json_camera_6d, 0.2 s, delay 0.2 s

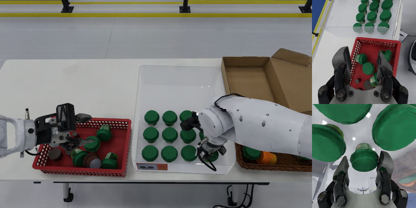R 188 177 774, 5 60 80, 84 -47 29, 68. L -196 77 657, 79 0 61, 20 95 -26, 59. Camera 773, -2 -57 -82
{"right": {"position": [0.188, 0.177, 0.774], "rotation": [-0.548, -0.654, 0.522, 0.835, -0.466, 0.293], "gripper": 0.068}, "left": {"position": [-0.196, 0.077, 0.657], "rotation": [0.575, -0.327, -0.750, 0.199, 0.945, -0.259], "gripper": 0.059}}

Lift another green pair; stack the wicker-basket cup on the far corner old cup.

{"right": {"position": [0.186, 0.140, 0.726], "rotation": [-0.547, -0.658, 0.518, 0.836, -0.466, 0.291], "gripper": 0.066}, "left": {"position": [-0.237, 0.090, 0.678], "rotation": [0.625, -0.158, -0.764, -0.010, 0.978, -0.210], "gripper": 0.055}}
